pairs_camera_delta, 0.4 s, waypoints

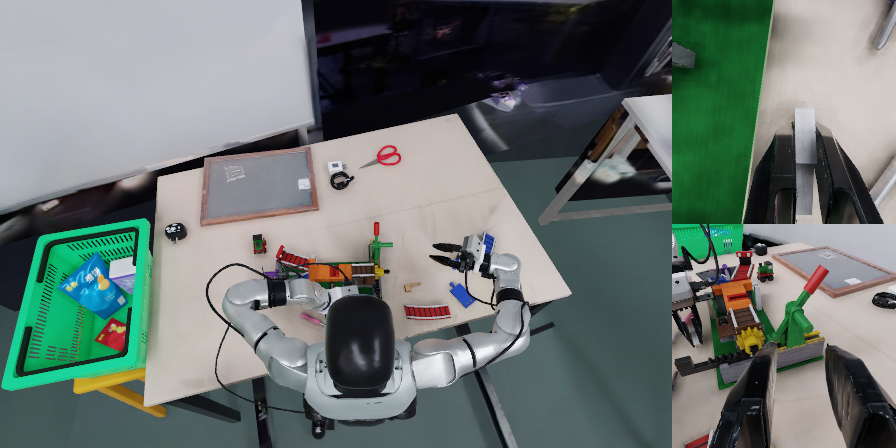R 258 72 1019, -92 -20 35, 36 -81 47, 29. L 20 240 1107, 48 38 79, 17 85 -50, 10. Camera 1095, -2 -51 -86

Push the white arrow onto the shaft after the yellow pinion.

R: position x=-26 y=+2 z=-4 rotation rx=-1.1 ry=-6.2 rz=-2.4 grip=+7 | L: position x=-5 y=-10 z=-17 rotation rx=-0.1 ry=-0.2 rz=-0.4 grip=-10
